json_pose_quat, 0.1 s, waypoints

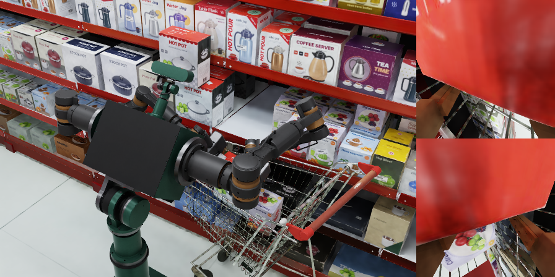R 594 -227 -75, 53 10 -84, 84 -19 51, 50. L 630 4 -55, 52 -4 -86, -84 17 -51, 51. Base. Head 0 30. Camera -825 -908 1237, 69 46 -56, 56 -83 0
{"right": {"position": [0.594, -0.227, -0.075], "rotation": [0.139, 0.730, 0.622, 0.245], "gripper": 0.050}, "left": {"position": [0.630, 0.004, -0.055], "rotation": [0.193, -0.616, 0.741, -0.186], "gripper": 0.051}, "base": [0.000, 0.000, 0.000], "head": [0.000, 0.521]}

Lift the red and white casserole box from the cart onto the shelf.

{"right": {"position": [0.594, -0.222, -0.075], "rotation": [0.136, 0.724, 0.627, 0.253]}, "left": {"position": [0.629, 0.000, -0.055], "rotation": [0.187, -0.614, 0.742, -0.195], "gripper": 0.050}, "head": [0.000, 0.524]}
